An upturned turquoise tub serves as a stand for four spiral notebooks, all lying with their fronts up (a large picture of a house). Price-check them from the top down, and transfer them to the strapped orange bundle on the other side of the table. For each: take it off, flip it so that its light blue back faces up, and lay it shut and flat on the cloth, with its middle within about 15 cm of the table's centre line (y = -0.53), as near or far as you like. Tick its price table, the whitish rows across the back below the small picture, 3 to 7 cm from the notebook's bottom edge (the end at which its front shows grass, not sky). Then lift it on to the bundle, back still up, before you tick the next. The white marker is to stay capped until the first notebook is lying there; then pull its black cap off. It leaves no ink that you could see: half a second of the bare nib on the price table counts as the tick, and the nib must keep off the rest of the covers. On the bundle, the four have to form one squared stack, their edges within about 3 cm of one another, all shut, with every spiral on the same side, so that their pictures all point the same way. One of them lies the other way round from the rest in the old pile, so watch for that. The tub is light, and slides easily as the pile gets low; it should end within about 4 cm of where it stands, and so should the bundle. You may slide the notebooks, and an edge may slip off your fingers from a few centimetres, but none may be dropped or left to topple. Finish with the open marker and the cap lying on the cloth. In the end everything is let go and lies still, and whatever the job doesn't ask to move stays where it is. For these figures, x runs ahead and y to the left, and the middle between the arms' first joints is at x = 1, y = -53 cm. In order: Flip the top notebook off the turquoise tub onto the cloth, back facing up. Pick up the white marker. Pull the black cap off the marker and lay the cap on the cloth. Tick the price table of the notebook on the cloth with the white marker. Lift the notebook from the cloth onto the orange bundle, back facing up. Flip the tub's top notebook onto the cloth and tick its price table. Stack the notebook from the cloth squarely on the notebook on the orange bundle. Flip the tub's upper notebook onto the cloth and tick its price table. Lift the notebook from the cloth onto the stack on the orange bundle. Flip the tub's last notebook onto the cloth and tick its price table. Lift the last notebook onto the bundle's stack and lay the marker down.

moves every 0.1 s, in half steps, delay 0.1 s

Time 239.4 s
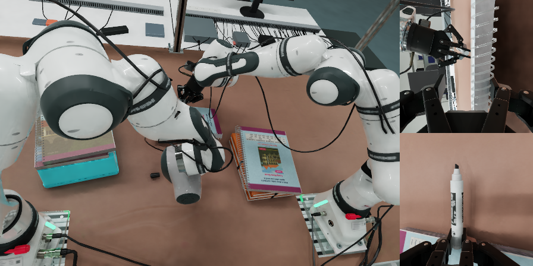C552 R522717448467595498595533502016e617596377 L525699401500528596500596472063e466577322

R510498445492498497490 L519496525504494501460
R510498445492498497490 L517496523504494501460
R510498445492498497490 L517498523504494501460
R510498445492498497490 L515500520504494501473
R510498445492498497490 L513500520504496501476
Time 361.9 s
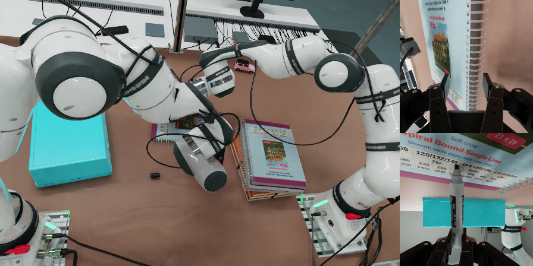C552 R489695413414533460542499409017e626602390 L529710389487562577502578438050e462577329

R503502509
R505502509
R505498509
R505492509
R507470509504500499490 L500498498500500500528
R506446511507498497490 L500498498500500500528
R526446530522488491490 L500498500498500500527
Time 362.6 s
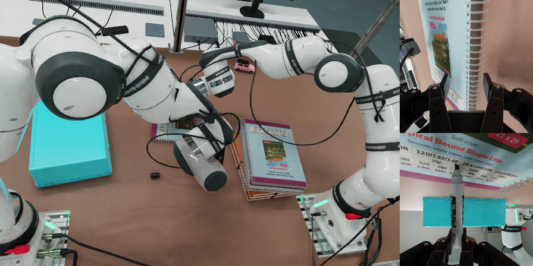C552 R489694414414533460542499409017e626602390 L529710389487562577502578438066e462576329

R546448545537476485490 L500500502494500499513
R573470567558460476490 L497502508478502497500
R591488582571448468490 L492504513462504494500
R598506591582442464490 L485504520449502492500
R595512593589440461490 L478500523439502491500
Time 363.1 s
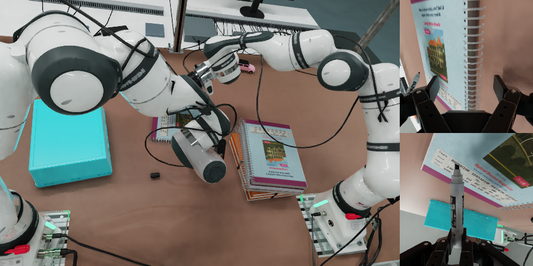C552 R500694426426552457560522423017e627599389 L531711391491570570500571429078e459575331

R591516592593438461490 L477500521437502491500
R589514594595436462490 L479504517437502491500
R591512596592436463490 L485512508447502492500
R592508601590438465490 L492520501456500494500
R577510582573452472490 L501528492472498496500
